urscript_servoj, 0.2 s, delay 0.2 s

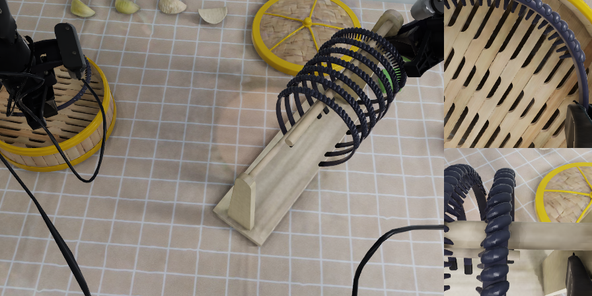R joints -4 126 -118 50 66 -77, 544 -187 194, 42 67 -62, 86 -52 2, 11. L joints 7 113 -97 -6 73 72, 419 322 110, 9 -7 -99, -90 -44 -5, 3. Camera 6 0 753, 50 6 -86, 12 -99 0
servoj([-0.0724, 2.1999, -2.0651, 0.8706, 1.1563, -1.3415]) # right
rq_move(226) # right
servoj([0.1246, 1.9655, -1.6889, -0.1049, 1.2691, 1.2576]) # left
rq_move(247) # left

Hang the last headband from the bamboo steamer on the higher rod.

rq_move(239) # right
servoj([0.0857, 1.8910, -1.5886, -0.1501, 1.1748, 1.2466]) # left
rq_move(255) # left
